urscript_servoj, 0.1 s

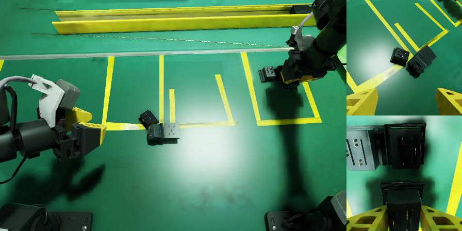R joints -4 117 90 -65 -1 -6, 381 -332 60, -1 2 -100, 4 -100 -2, 28. L joints -8 45 32 -35 36 8, 211 184 154, 46 -65 -60, -59 -73 33, 57. Camera 52 13 563, 39 0 -92, 0 -100 0
servoj([-0.0735, 2.0362, 1.5780, -1.1281, -0.0120, -0.1109]) # right
rq_move(179) # right
servoj([-0.1360, 0.7770, 0.5501, -0.6082, 0.6247, 0.1369]) # left
rq_move(101) # left

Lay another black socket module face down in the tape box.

servoj([-0.0718, 2.0510, 1.5424, -1.1026, 0.0064, -0.1157]) # right
rq_move(255) # right
servoj([-0.0534, 0.8078, 0.5721, -0.6693, 0.7358, 0.2173]) # left
rq_move(99) # left
